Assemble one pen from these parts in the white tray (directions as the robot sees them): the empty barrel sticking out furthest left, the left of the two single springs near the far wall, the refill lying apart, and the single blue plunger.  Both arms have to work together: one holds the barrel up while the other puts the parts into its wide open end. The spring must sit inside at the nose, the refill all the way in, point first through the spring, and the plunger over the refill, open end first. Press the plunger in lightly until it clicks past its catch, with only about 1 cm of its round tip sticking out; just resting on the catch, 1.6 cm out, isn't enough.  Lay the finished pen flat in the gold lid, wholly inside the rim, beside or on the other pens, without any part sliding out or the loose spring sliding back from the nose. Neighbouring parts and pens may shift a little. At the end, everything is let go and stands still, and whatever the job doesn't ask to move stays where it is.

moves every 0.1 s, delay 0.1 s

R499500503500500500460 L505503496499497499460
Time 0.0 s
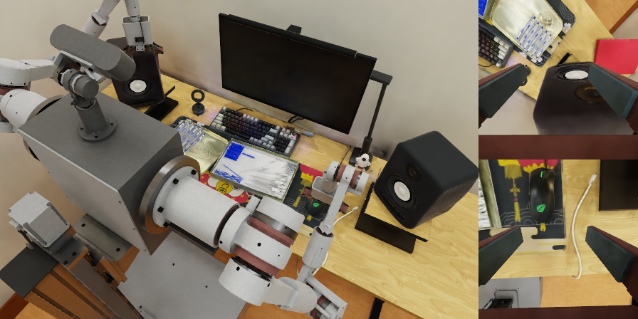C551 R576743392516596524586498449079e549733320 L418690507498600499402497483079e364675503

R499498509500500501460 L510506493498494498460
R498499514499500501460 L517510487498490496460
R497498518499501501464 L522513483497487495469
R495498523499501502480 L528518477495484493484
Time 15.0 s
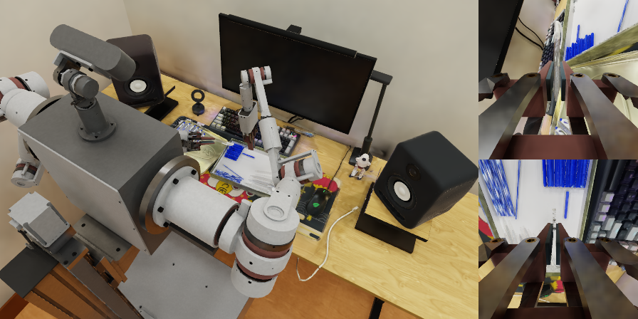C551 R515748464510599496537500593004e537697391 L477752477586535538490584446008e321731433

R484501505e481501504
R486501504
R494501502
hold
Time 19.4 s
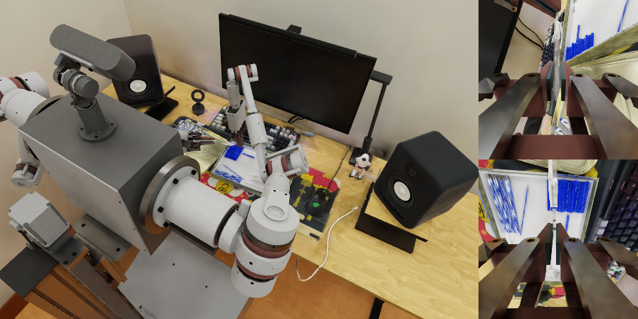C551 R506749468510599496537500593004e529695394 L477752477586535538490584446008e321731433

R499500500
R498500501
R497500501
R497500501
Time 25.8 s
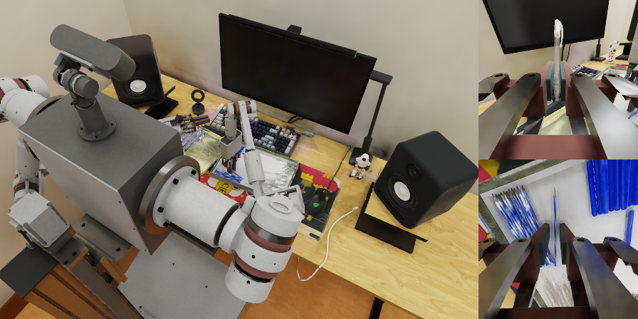C551 R498770452500600500566500575013e527717375 L472735490592504538538511408008e322733414

hold
hold
R501500500500500500495
R500500500500500500495
R500500500499500500495
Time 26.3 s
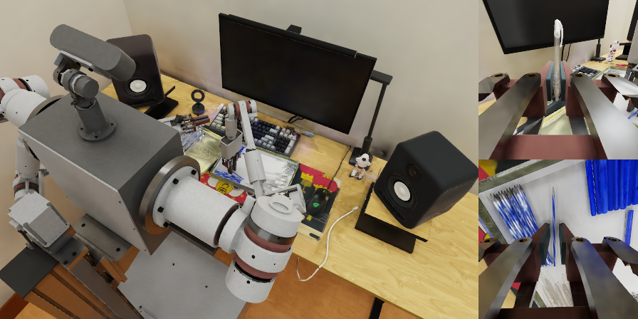C551 R498770452500600500566500575009e527716375 L472735490592504538538511408008e322733414

R500500500500500500495
R500500500500500500495
hold
hold
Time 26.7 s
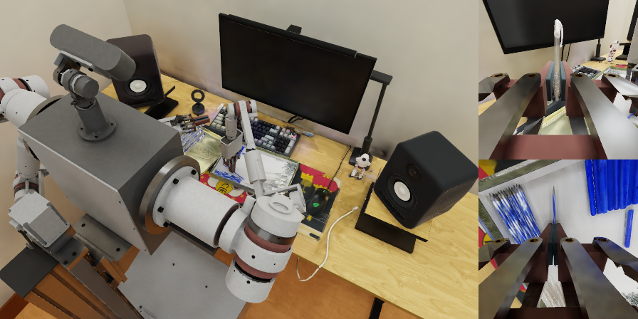C551 R498770452500600500567500575001e527716375 L472735490592504538538511408008e322733414

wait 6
R500496500 L501502498504501503494
R500491500 L501505496508502506494
R503484502500499499500 L502509492513503510494
R505479503500498499500 L503512490516503513494
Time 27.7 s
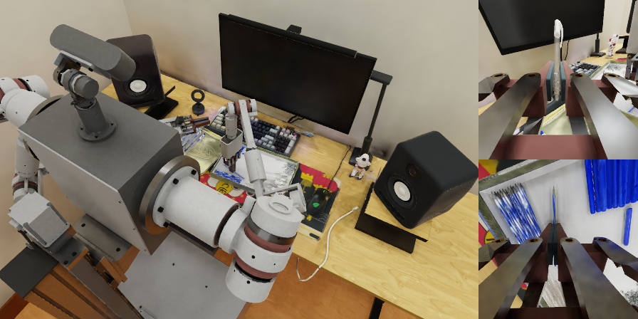C551 R499767452501600499566500575001e528715377 L473738488593508537534525409008e321733416

R513478508499493498500 L504513489517504514494
R520479512499489497500 L505513489518504514494
R524479515499488497500e518478518 L504513489518504514494
R524479514499488497500e517478517 L504512488517504514494
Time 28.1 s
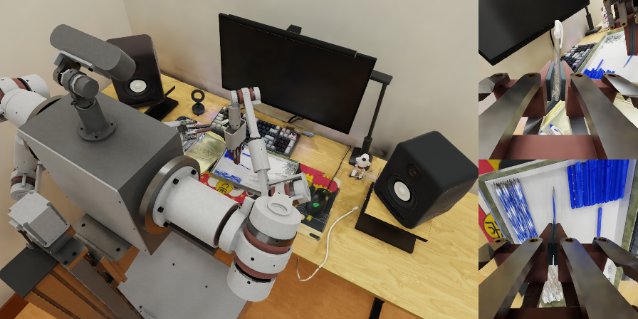C551 R505758456504600498555500584001e532708382 L474744484592518535521554418008e319732422

R526479514499488496500 L504512489517504514494
R525479514498488497500 L504512489517505514494
R519481514498490497500 L504513489517505514494
R513484515499491497500 L504512489517504514494
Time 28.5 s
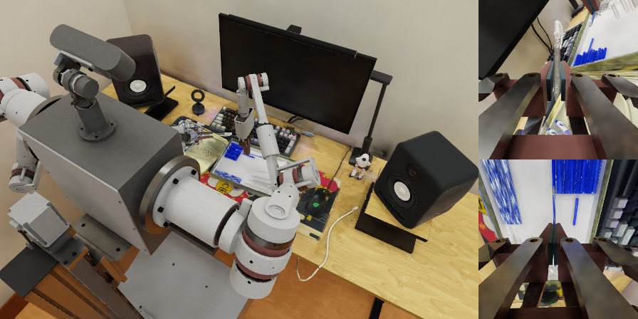C551 R515750462509600496540500592001e537700388 L476749479589529536502576434008e319731429

R502492510500495499500 L504509491514503511494
R494498505e487500503 L503506493510503508494
R495500502e488503501 L502503496505501504494
R496500500 L501500499
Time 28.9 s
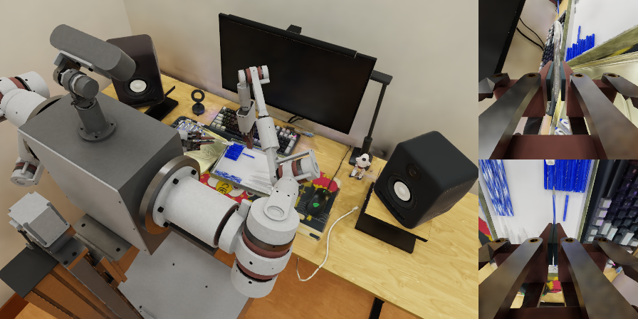C551 R515748465510599497535499593001e536697391 L477752476586534537490584447008e321730434

hold
hold
hold
R495499500
R491497501
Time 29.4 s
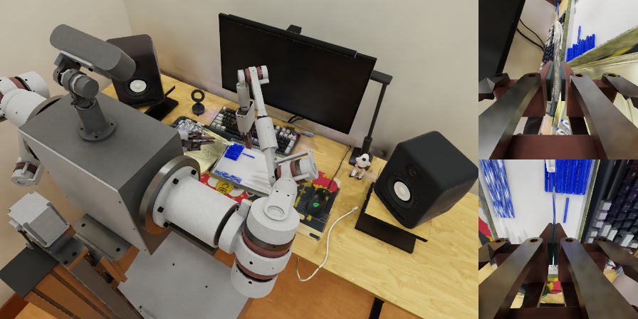C551 R514748465510599497535500594001e535697391 L477752476586534538490584447008e321730434

R493498501
R498499500
hold
hold
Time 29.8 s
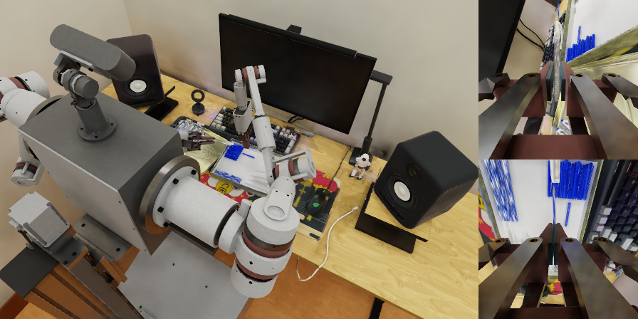C551 R512748465510599496535500594001e533697392 L477752476586534538490584447008e321730434

R498500503
R495500505
R491500505
R488501505
R486502505
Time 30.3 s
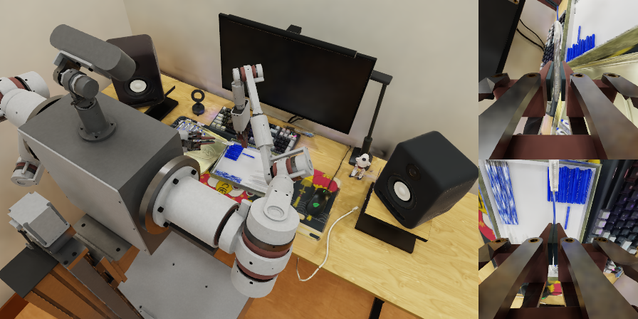C551 R509748466510599496535500594001e531696393 L477752476586534538490584447008e321730434

R485501506
R484501506e481497504
R484501505e481498504
R489501503
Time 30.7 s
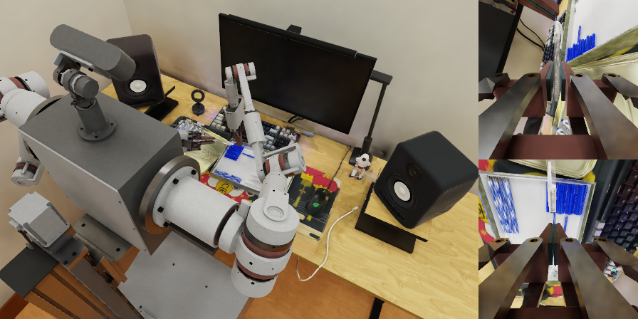C551 R503748469510599496535500594001e526695394 L477752477586534538490584447008e321730434

R497500501
hold
hold
R500500500500500500514
R500500500500500500514
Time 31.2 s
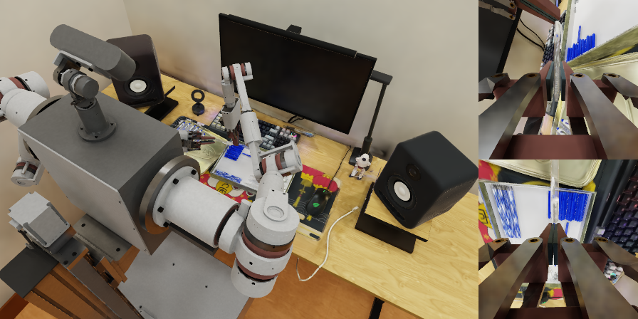C551 R502749469510599496535500594003e524695395 L477752477586534538490584447008e321730434

R500500500500500500511
hold
hold
hold
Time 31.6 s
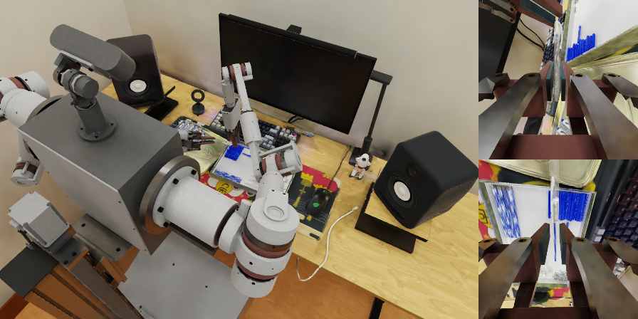C551 R502749469510599496535500594013e525695395 L477752477586534538490584447008e320730434

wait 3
R507497498 L496501503
R514494496 L492501505
R525491493 L486501509
R532488492 L482500511
R535488491 L483497513495499496494
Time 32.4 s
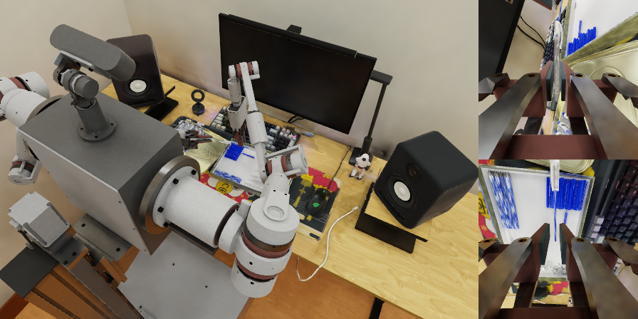C551 R511745467510599496535500594013e531695393 L472752480586534538490584447008e317728435

R535487491 L486494513491498493494
R529500495500502501500 L494490511485497488494
R521513499501503503500e506512489 L501486508480496484494
R510523502502504504500e498516488 L503485509479495484494
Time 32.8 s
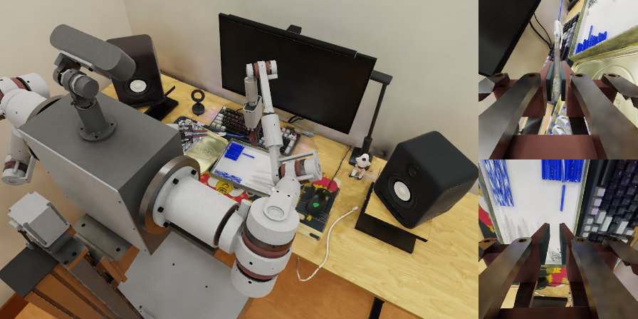C551 R523744464508600497537500593013e537698390 L470747484590526534506571430008e313727431

R502530503502505505500 L503485508480495483494
R499531504501504505500 L503484508480495483494
R499531504501504504500 L503486508479495483494
R496526504501503502500 L504484508479495483494
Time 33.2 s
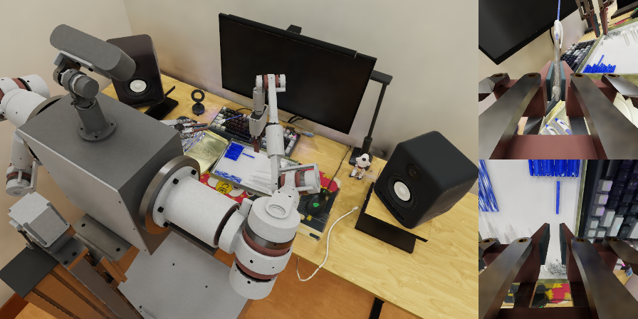C551 R523757467502600499542500591013e537703386 L471740487593513535526542413008e317730422

R494522503 L503485508479495484494
R495516502 L503488506484496487494
R495511501 L502491505488497490494
R497506501 L501495503494498495494
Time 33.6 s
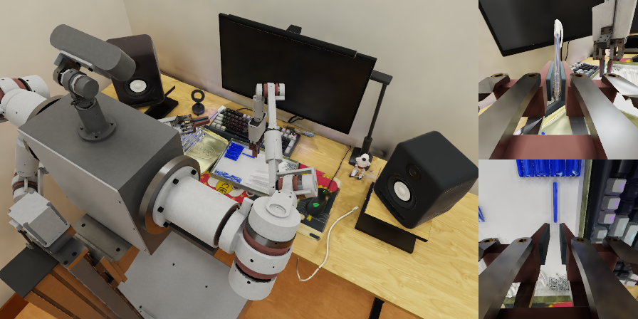C551 R522764468501600500544500590013e535705385 L473735490592504538537513408008e321733415

R499502500
hold
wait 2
R501505501
R502511501
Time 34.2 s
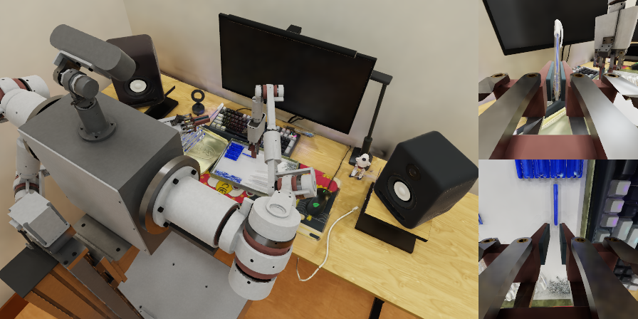C551 R521765468501600500544500590013e534705385 L473735490592503539538511408008e323734414

R501512500
R501510499
R500507500
R500505500
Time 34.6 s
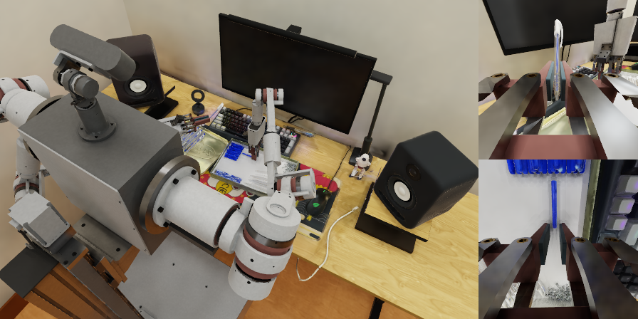C551 R522769468501600500544500590013e534706384 L473735490592503539538511408008e323734414

R500503500
hold
hold
hold
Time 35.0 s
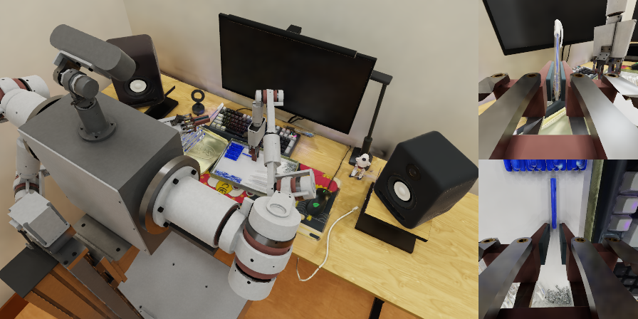C551 R522770468501600500544500590013e534706384 L473735490592503539538511408008e323734414

R500500500500500500495
R500500500500500500495
R500500500500500501495
R500500500500500500495
R500500500500500500495
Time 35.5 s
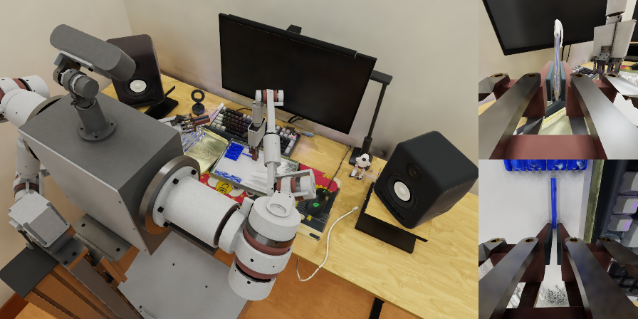C551 R522770468501600500544500590004e534706384 L473735490592503539538511408008e323734414

hold
hold
hold
R500500500500500500505
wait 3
R500497500 L501503497503501503494
R500493500 L502506495507502506494
R500489500 L503510492513503510494
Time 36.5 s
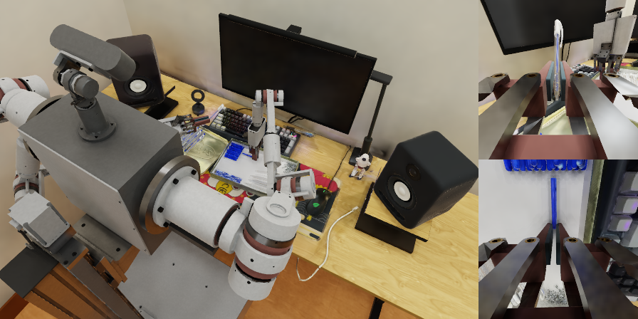C551 R522769468501600499544500590004e534706384 L473737489592505538536517408008e322733415

R500485500 L503512490516504513494
R499478497499498498500 L504513489517504514494
R499473494499497497500 L504512489518504514494
R498470493499496496500 L504512489517504514494
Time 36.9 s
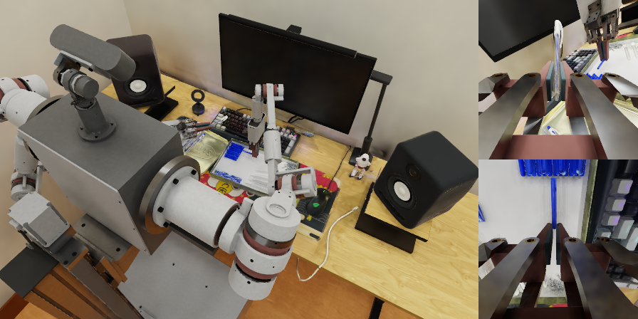C551 R521760466502600498542501591005e535704386 L474742485592515535525547415008e319732421

R498469491498495495500 L504512489517504514494
R496471493498495495500 L504513489517504514494
R494473494499495496500 L504513489517504514494
R490485499500497498500 L504512488517505514494
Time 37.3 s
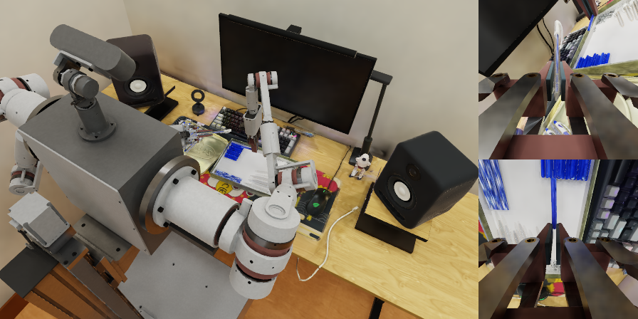C551 R520748463509599496536501593005e534701388 L476748480590526536507571430008e319731428

R487496504 L504511489517505514494
R489500504 L504509491514503511494
R492500503e489500502 L504506493510502508494
R496500501e492501501 L502503496505501504494
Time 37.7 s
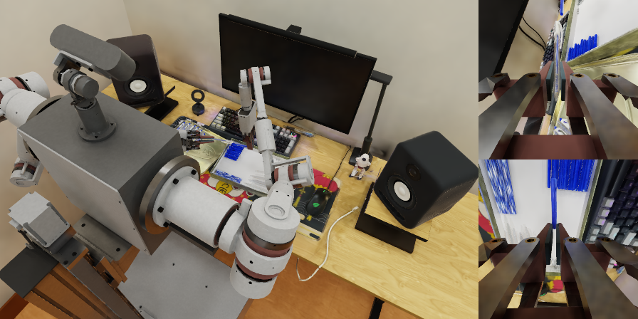C551 R516747464511599496535500594005e532700390 L477752477586534537491584446008e320730434

R497500500
hold
hold
R498502501
R496504501500502499500
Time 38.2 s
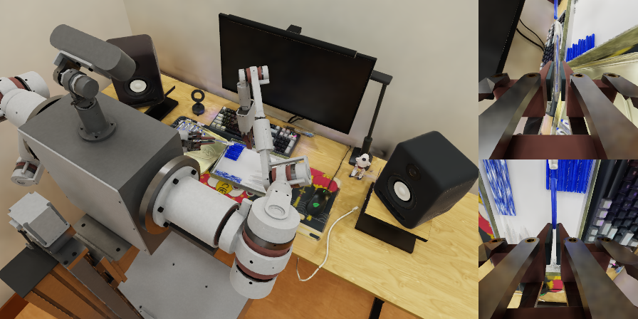C551 R515747464510599496535500594005e530700390 L477752476586534538490584447008e321730435

R497502500
hold
hold
hold
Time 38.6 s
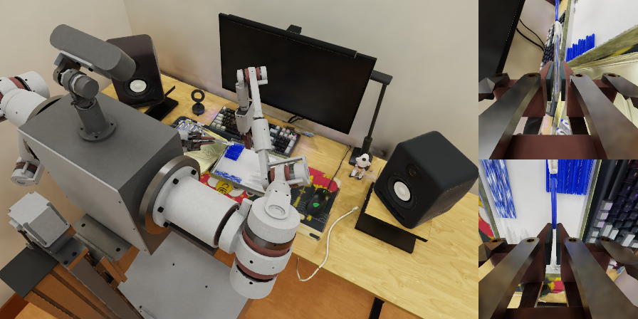C551 R514748464511599496536500593005e529700390 L477752476586534538490584447008e321730435

R499500501
R498501501
R497501501
hold
R498500501
R498500501
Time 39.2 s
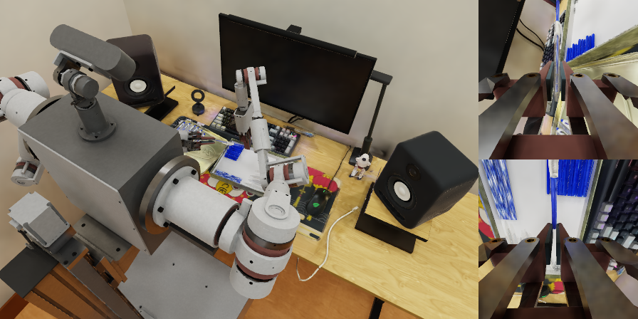C551 R513748465511599496536500593005e529700390 L477752476586534538490584447008e321730435

R498500501
hold
R498500501
R498500501
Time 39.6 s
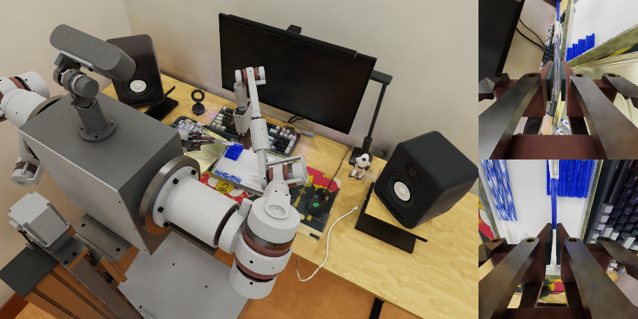C551 R513749465511599496536500593005e528700391 L477752477586534538490584447008e321730435

R497500501
R498500501
R500500500
hold
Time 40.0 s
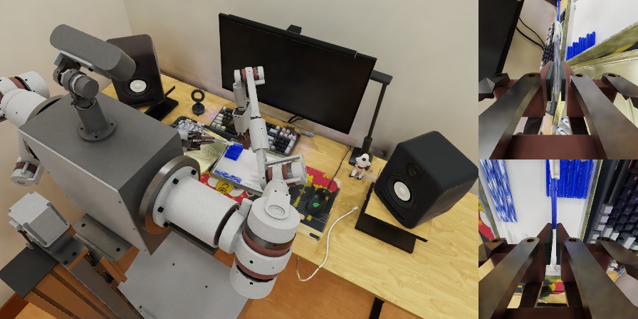C551 R512749465511599496537500593005e528699391 L477752477586534538490584447008e321730435

hold
hold
R504499499
R507499498
R507499498
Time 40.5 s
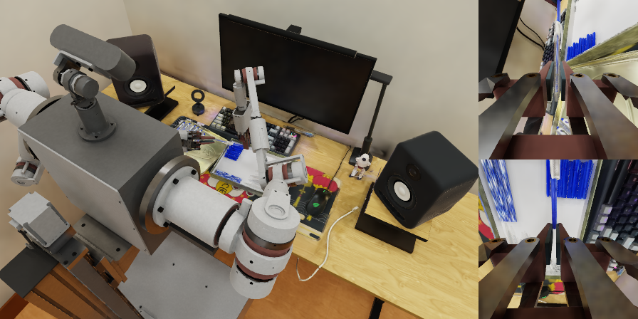C551 R513748465511599496536500593005e528700391 L477752477586534538490584447008e321730435

R507500498
R501500499
R496501501
R497501501
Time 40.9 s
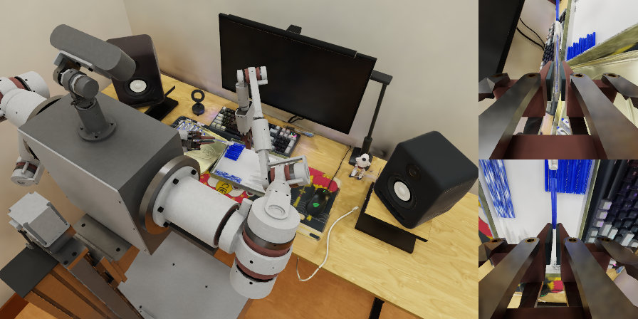C551 R514748465511599496536500593005e529700390 L477752477586534538490584447008e321730435

hold
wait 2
R499499502
R499499503
hold
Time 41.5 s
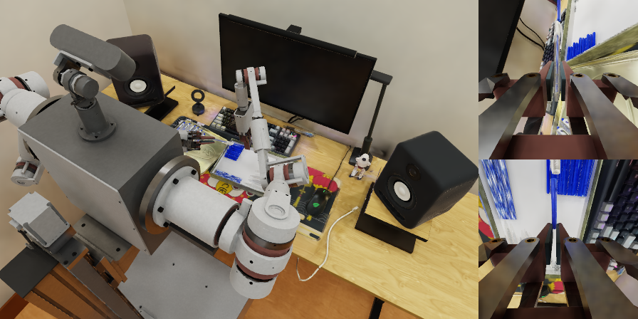C551 R513748465511599496536500593005e529699391 L477752477586534538490584447008e321730435

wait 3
R499499501
R499498502
hold
hold
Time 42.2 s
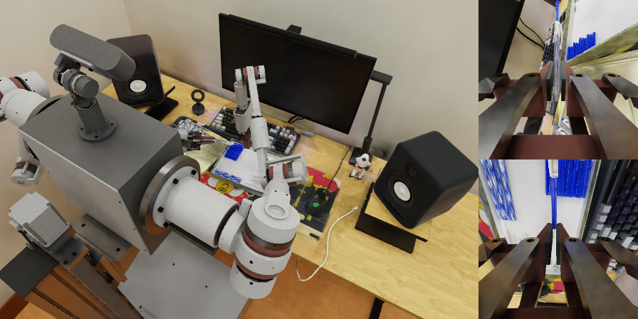C551 R513748465511599496536500593005e528699391 L477752477586534538490584447008e321730435

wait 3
R499500500
R498501501
R498500501
R498500500
R498500501
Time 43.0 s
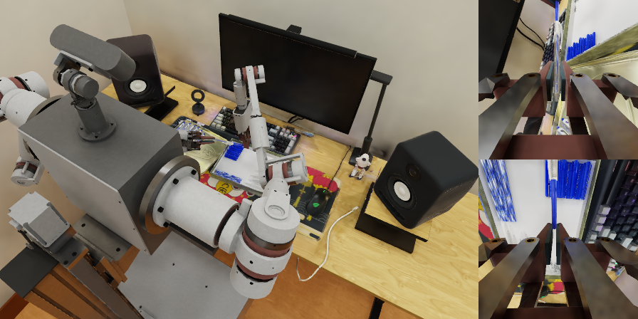C551 R512748466511599496536500593005e528699391 L477752477586534538490584447008e321730435

R498501501
hold
R498500500
R498500501
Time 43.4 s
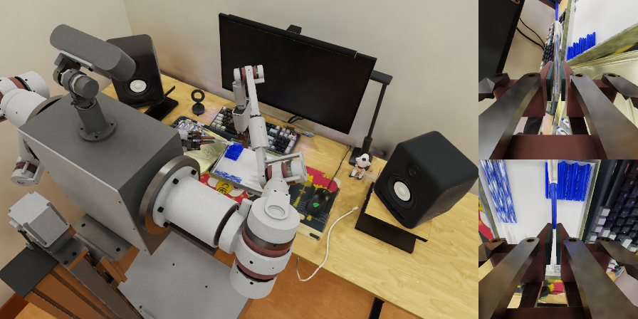C551 R512748466511599496536500593005e527698392 L477752477586534538490584447008e321730435

R498500501
hold
hold
hold
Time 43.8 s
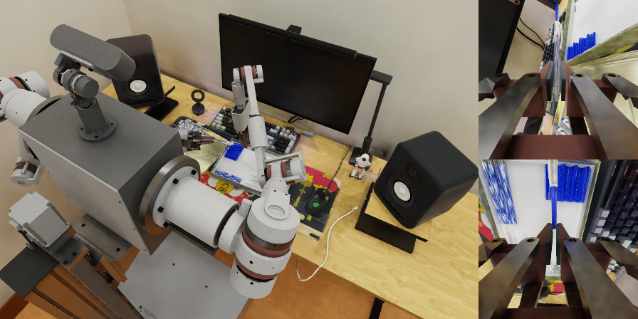C551 R511748466511599496536500593005e527698392 L477752477586534538490584447008e321730435

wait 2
R495501501
R491501503
R490501504
R490501504
R490501503
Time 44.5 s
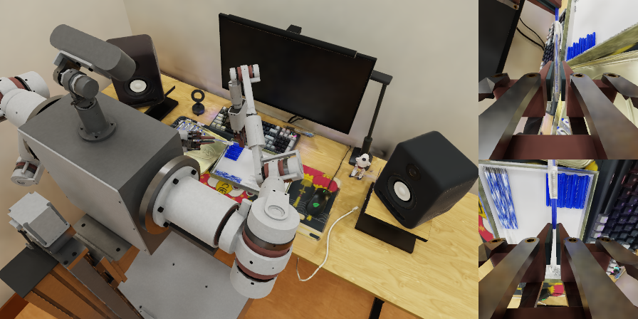C551 R507749468510599496536500593005e524697393 L477752477586534538490584447008e321730435

R490501503
R491501504
R490500504
R491500503
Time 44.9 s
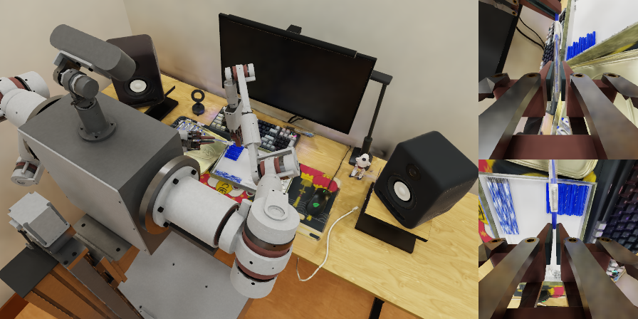C551 R504749469511599495536500593005e522696394 L477752477586534538490584447008e321730435

R491501502
R494501502
R495500502
R496500502
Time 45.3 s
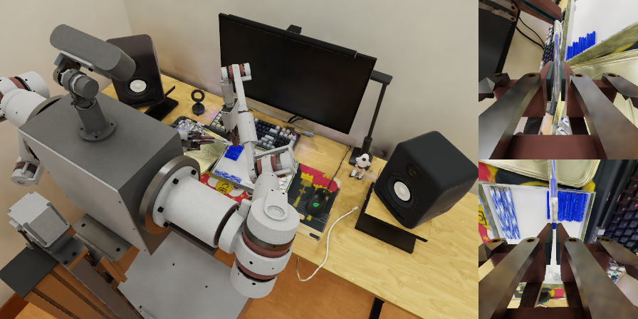C551 R502750470511599495536500593005e520695395 L477752477586534538490584447008e321730435

R495500502
R496500501
R498500500
hold
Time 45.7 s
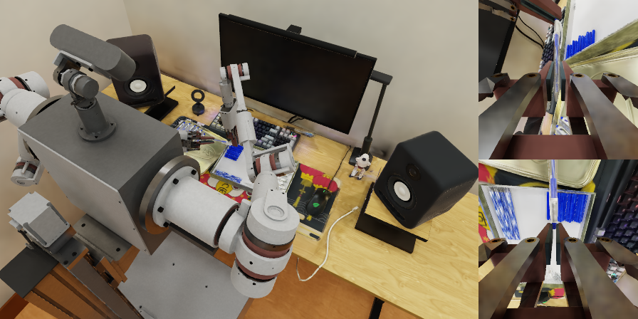C551 R501750470512599495536500593005e519695395 L477753477586535539490584447008e321730434

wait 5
R498500501500500500514
R499500501500500500511
R498499500500500501507
hold
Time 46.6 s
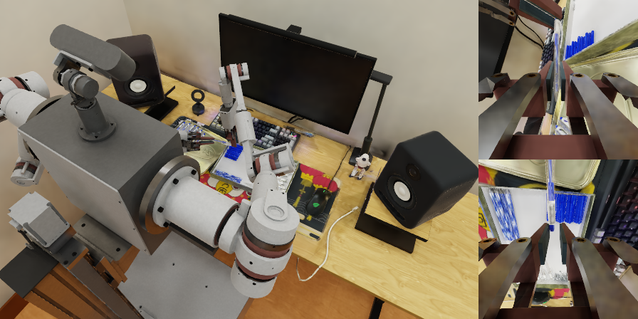C551 R501750470512599495537500593014e519694395 L477753477586535538490584447008e321730434

hold
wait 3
R502499499
R505498498
R513494495 L495498502496498498494
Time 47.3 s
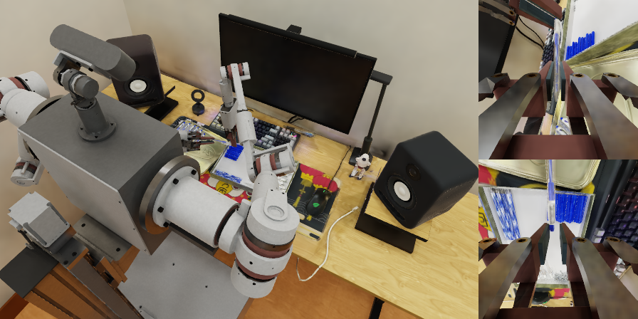C551 R501749470511599495537500593014e521695395 L477752477586534538490584447008e320730433

R521491493 L490497504492496496494
R528488491 L486499504486493493494
R531485489 L483501502481491491494
R526487491 L484503500479489490494
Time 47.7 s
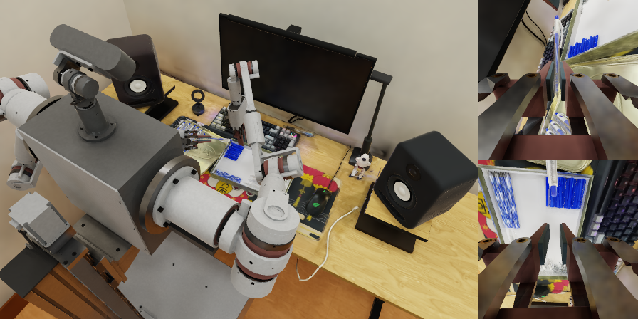C551 R511743467511599496536500593014e526696393 L472751478586533539503573431008e318731426

R520491494 L487504498479488489494
R510496497 L488506496478488489494
R503499499 L488507496478489489494e501501463
L488506497478489489494e502500465
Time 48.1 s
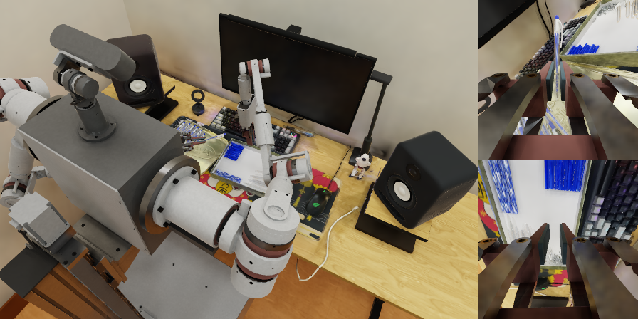C551 R516741465511599496537500593014e531697392 L467753477584532543526545415008e318732409

L488507497478488490494
L489506496478488490494
L489507496478489490494
L493510498481491499494
